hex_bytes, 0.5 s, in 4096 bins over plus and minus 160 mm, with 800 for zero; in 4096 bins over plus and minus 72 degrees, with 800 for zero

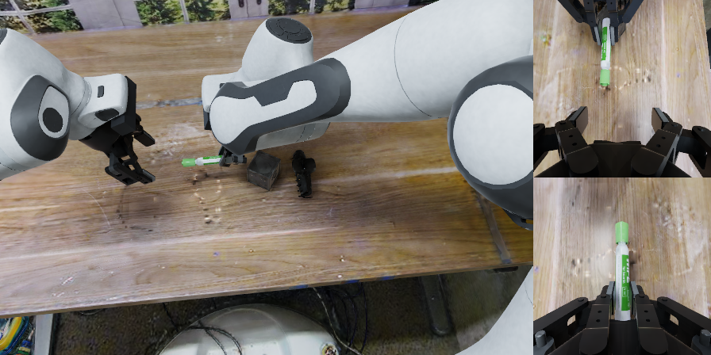R -79 789 503, -34 94 -5, -11 1 99, 16. L -216 735 459, 42 90 5, 12 0 -99, 72. Camera 892, 0 87 50, 100 0 0

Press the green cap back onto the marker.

7C0805B04800800800FFE6EC84D4FA8097FB803015
